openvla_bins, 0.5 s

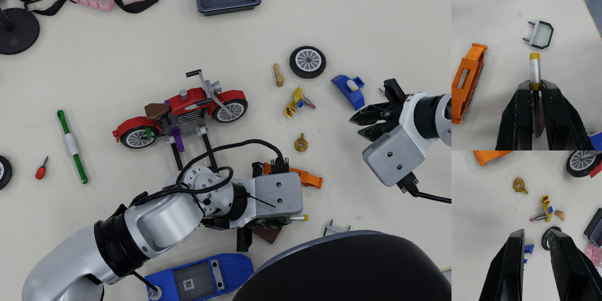R 184 -34 603, -48 3 87, -64 -70 -33, 19. L 84 94 625, 72 28 64, -2 93 -38, 9. Camera 684, 0 -34 -94

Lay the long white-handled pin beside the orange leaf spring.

128 128 128 128 128 129 62 146 126 147 128 139 153 0
